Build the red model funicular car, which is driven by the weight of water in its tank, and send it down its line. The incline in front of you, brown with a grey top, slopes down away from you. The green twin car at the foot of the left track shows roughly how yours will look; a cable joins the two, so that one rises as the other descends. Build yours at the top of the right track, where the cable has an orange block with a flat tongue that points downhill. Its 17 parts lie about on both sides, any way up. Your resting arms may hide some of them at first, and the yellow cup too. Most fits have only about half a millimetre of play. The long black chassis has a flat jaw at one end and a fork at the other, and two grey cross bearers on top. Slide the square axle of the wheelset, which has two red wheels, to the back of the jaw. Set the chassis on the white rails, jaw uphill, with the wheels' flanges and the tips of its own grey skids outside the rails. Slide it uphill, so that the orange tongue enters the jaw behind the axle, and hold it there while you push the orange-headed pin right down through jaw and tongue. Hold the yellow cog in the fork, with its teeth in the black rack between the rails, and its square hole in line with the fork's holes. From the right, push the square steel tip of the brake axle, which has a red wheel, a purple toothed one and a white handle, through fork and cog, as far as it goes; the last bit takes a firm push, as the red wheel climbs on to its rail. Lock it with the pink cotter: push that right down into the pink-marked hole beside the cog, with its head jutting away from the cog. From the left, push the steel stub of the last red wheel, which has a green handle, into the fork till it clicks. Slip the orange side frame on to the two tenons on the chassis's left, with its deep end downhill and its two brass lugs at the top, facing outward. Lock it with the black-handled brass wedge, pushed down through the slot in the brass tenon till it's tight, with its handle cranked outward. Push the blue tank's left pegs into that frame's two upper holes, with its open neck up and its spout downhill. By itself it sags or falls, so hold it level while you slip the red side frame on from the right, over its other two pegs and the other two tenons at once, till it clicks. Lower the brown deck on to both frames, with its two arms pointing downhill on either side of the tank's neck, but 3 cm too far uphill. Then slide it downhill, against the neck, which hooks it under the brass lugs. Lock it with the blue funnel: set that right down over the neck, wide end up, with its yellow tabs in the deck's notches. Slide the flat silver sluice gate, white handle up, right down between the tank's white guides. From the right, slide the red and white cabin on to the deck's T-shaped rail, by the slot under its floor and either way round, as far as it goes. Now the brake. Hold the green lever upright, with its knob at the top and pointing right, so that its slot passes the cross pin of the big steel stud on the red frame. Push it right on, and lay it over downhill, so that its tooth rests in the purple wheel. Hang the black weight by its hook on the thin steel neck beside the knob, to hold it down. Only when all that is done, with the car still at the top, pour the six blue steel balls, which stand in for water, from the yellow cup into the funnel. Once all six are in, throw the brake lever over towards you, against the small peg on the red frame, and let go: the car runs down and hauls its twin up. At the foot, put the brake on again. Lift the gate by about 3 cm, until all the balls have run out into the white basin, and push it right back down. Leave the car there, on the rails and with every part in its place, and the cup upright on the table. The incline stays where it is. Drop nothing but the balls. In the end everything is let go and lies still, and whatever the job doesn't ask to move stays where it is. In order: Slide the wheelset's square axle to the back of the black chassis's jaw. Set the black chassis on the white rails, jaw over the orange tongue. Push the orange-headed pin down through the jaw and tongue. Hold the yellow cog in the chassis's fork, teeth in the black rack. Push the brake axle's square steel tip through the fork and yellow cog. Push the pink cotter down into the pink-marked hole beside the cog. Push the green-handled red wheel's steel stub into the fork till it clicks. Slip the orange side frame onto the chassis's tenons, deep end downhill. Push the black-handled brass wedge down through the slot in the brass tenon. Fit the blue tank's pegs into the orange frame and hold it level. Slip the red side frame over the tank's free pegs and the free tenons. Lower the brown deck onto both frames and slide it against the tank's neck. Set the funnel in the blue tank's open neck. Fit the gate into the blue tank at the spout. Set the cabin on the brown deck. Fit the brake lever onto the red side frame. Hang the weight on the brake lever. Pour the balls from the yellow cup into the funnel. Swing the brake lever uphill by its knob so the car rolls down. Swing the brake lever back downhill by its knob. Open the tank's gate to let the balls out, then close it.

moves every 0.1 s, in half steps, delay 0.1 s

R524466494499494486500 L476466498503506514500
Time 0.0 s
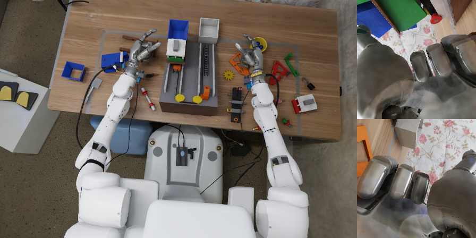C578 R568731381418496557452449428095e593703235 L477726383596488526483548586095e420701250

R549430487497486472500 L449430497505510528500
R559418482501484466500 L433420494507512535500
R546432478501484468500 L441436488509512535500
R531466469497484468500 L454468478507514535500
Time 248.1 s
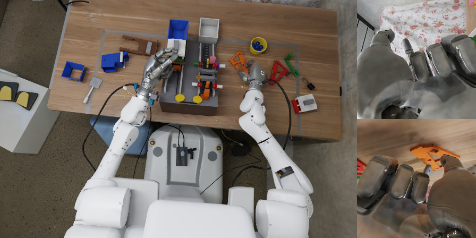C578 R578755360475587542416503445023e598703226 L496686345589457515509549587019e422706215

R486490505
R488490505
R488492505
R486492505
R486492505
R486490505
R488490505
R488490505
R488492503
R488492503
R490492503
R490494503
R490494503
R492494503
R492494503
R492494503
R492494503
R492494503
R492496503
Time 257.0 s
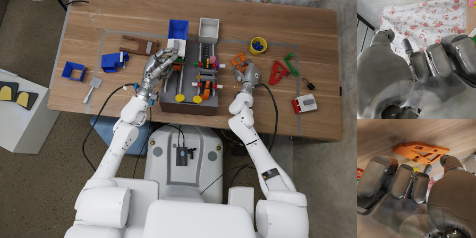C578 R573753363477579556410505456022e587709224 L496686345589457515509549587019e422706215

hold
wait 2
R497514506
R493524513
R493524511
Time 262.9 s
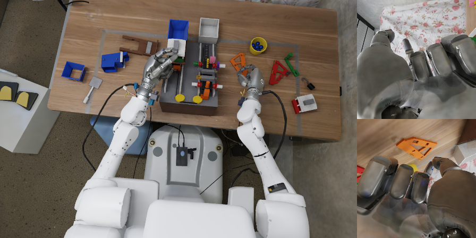C578 R571741352460572557412488454000e590708211 L496686345589457515509549587020e422706215

R489460473502498522500
R492460475502500524500
R481454468501498532500
R479440464502498538500
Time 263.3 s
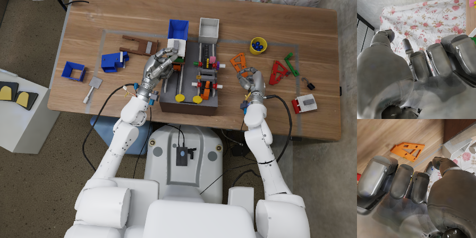C578 R567733346446562557417471453000e588708204 L496686345589457515509549587020e422706215

R483438465501500536500
R481440466501500536500
R479442468501500536500
R481444468502500538500
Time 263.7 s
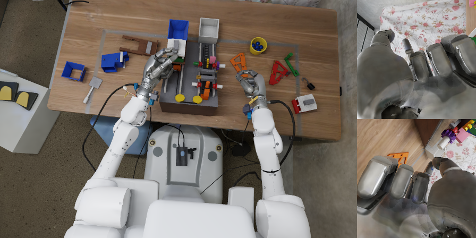C578 R561721339431546556428450451000e583709197 L496686345589457515509549587020e422706215

R479442470502500538500
R481444470501500536500
R479444472503498536500
R479446472503498536500
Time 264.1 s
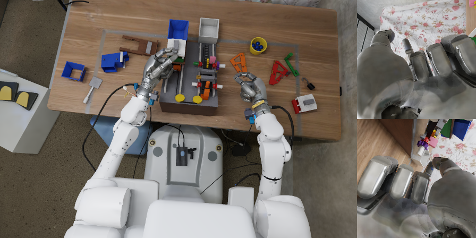C578 R556711333420525555445434450000e574710193 L496686345589457515509549587020e422706215

R479448472501500536500
R477446474501500536500 L504496496494512497500
R475444474502498538500e455502496 L505492489485524493500
R475446474502498538500e459500496 L503486488484528496500
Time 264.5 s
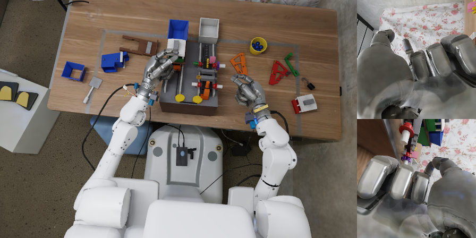C578 R550700328415502553465422448000e563711191 L497686344589455512515552584020e420705216

R482450476501500534500 L501484490485528495500
R478452476499500534500 L501484490484530496505
R474448476501500536500 L501486490484530496505
R474446478502498538500e451492497 L501486492485528495500
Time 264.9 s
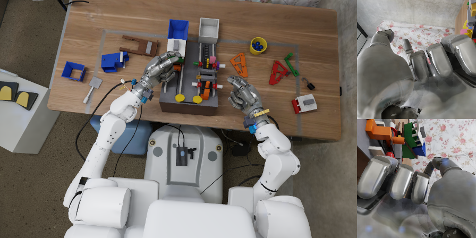C578 R544690322417481552487416448000e554710191 L498684341587451499535561571022e413702221

R472448479502498538500e459490492 L501490492484528496500
R478458480499500534500 L501490492484528496500
R500500500500500500500 L500500500500500500500
R500500500500500500500 L500500500500500500500
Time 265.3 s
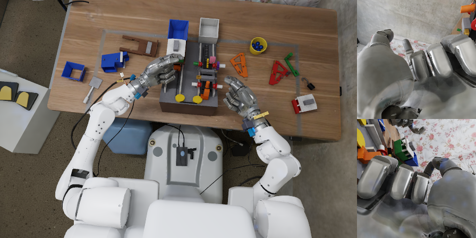C578 R541684320419469550499415447000e550710191 L499683339584447490548566558023e408699227

R496500496 L505502489494506497500
hold
L498498502
hold
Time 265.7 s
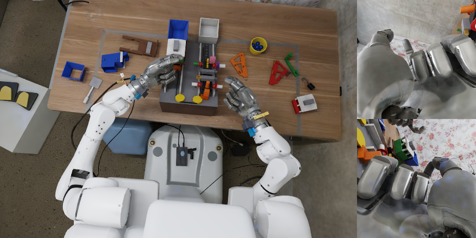C578 R540684320419469550500415447000e552710191 L499683338584446490549566556023e408699227

hold
R505514514507492487514
R512528525512486475506
R519540534513484469500
R515538533513482471500e628492512
R515540533513482471505e618486517
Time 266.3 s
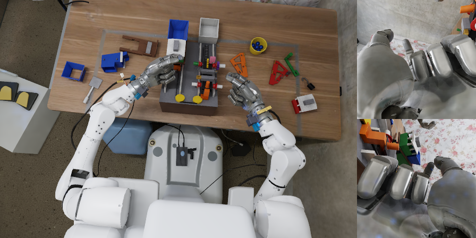C578 R543689325409482538490422438003e570710192 L499683338584447490549567556023e408699227

R515544533511482471505
R515542533511482471505
R515538535513482471500
R515538535513482471500
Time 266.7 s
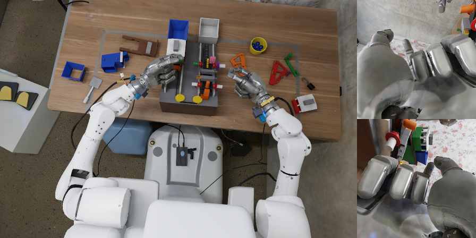C578 R546696330404497526483430431003e588707196 L499683338584447490549567556023e408699227

R515540533513480471500
R515540533513480469500
R517540535513482469500
R515538535513482471500
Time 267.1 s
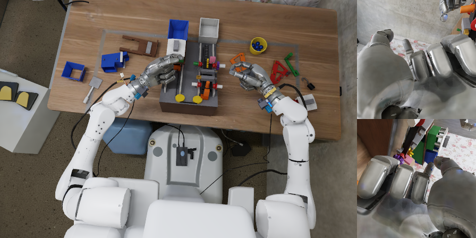C578 R550704336402517514479441422004e600702205 L499683338584447490549567556023e408699227

R515538533513482471500
R515538533513482471505
R515538535513482471505
R515540535513482471500
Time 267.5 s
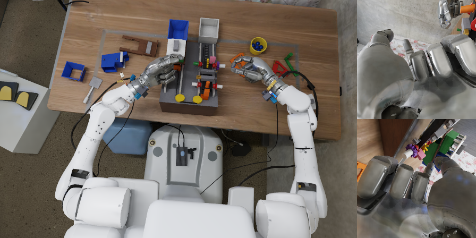C578 R553711342407536504478454414006e607697214 L499683338584447490549567556023e408699227

R513538535513482471500
R513538533513482471500
R515536535515482470500
R515538535515482470500
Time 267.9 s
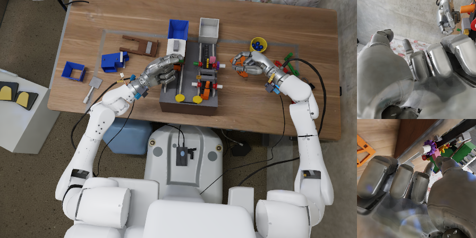C578 R556719349417555498481468407007e610694224 L499683338584447490549567556023e408699227

R515538535513482469500
R515538533513482469505
R515534533513482471505
R515536533513482471505
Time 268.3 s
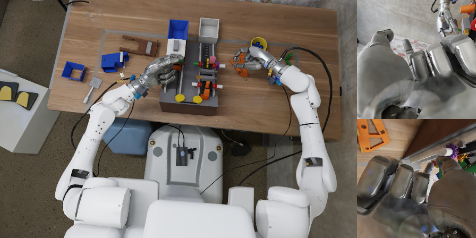C578 R560726355431572495488481403010e611690234 L499683338584447490549567556023e408699227

R515536535513482471500
R515534535513482471500
R513534535513482471500
R511534535515482470500
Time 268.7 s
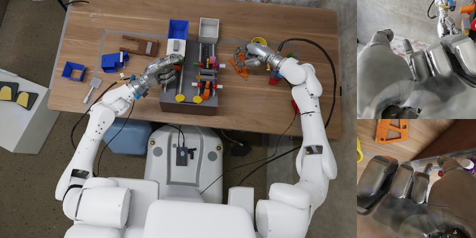C578 R564734361449586494497492400013e610687244 L499683338584447490549567556023e408699227

R513534535515482470500
R513534533513482471500
R513534533513482471500
R511534533513480471500
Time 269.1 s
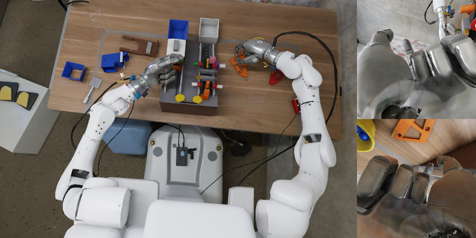C578 R567741367469595499509502400013e608683253 L499683338584447490549567556023e408699227

R511534533513480471500
R504518522508490483500
R504516518507492485500
R508524519508488481500
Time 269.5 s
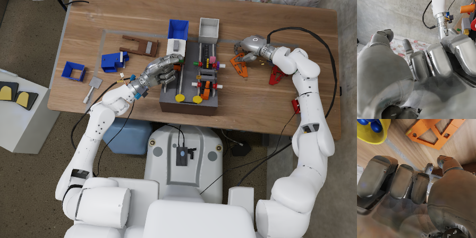C578 R570747373487599505521508402013e605679261 L499683338584447490549567556023e408699227

R506524518506488481500
R501510512503494490500
R499508510503494492500
R501512510505492491500
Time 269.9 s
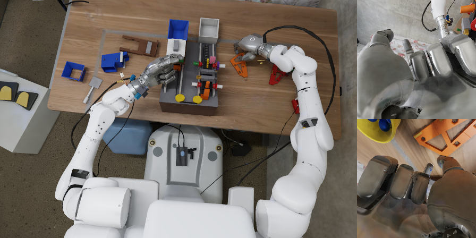C578 R572750376496600508526509404013e604677264 L499683338584447490549567556023e408699227

R501514508505492491500
R501512508503494492500
R501512508503494492500
R499512508503494492500
